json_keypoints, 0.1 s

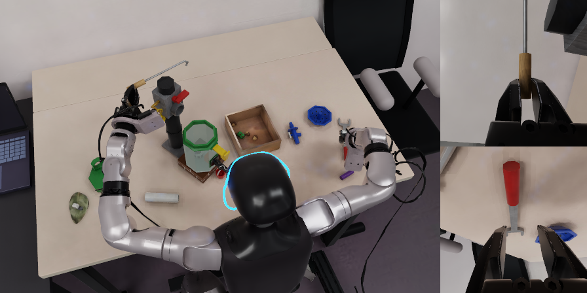R 269 -417 53, 45 -17 -87, 41 91 3, 32. L 433 187 321, 92 -38 9, 3 -18 -98, 13. Camera -237 159 1067, 50 -15 -85, -29 -96 0
{"right": {"points": [214.7, -396.3, 157.5, 258.4, -441.2, 51.8, 279.8, -393.4, 53.3]}, "left": {"points": [322.1, 232.3, 309.3, 433.0, 183.9, 304.3, 432.2, 189.9, 336.8]}}

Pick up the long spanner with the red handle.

{"right": {"points": [211.6, -401.1, 157.8, 253.3, -448.6, 52.6, 274.9, -401.5, 52.7]}, "left": {"points": [332.2, 246.3, 291.5, 444.1, 206.1, 272.3, 448.5, 215.0, 289.7]}}
